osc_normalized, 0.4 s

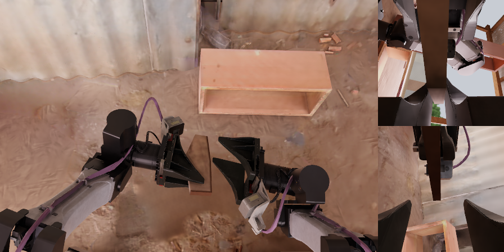R 251 -71 196, 21 98 5, 31 -11 94, 70. L 183 -19 222, -17 -98 -6, 31 -11 94, 13. Camera -1 6 864, 43 -1 -90, 0 -100 1

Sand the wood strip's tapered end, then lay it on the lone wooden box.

[0.011, 0.023, -0.014, -0.016, 0.021, -0.039, -0.62, -0.005, -0.047, -0.005, -0.001, -0.004, 0.002, 1.00]
